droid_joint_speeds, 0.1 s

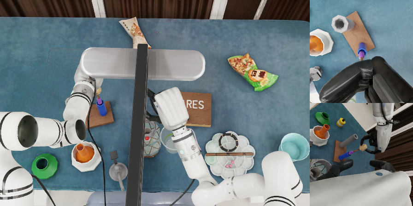R joints 53 -102 16 -93 -73 86 -30, 432 24 287, 36 83 -44, 65 12 75, 36, tips 1 97 122, -13 129 147, -18 70 92, -34 75 80, -51 77 69. L joints -105 -63 17 -101 -13 44 45, 512 169 210, -2 0 -100, 97 -24 -2, 25, tips -2 98 118, 17 122 145, 20 69 88, 37 74 78, 53 77 69. Camera 7 -18 1209, 42 0 -91, 0 -100 0

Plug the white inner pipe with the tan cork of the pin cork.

[0.00, 0.00, 0.00, 0.00, 0.00, 0.00, 0.00, 0.68, 0.000, 0.000, 0.000, 0.000, 0.000, 0.000, 0.000, 0.000, 0.000, 0.000, 0.000, 0.000, 0.000, 0.000, 0.000, 0.37, 0.13, -0.17, -0.51, 0.80, 0.74, -0.34, 0.90, 0.000, 0.000, 0.000, 0.000, 0.000, 0.000, 0.000, 0.000, 0.000, 0.000, 0.000, 0.000, 0.000, 0.000, 0.000]
